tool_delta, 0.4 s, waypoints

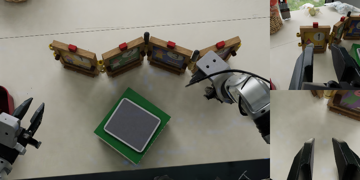R 190 846 254, -20 92 33, 75 -7 66, 25. L -213 746 183, 39 20 90, 92 -1 -40, 25. Camera 946, 0 96 28, 100 0 0

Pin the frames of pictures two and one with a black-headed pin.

R405545527509440487501 L500500500500500500501
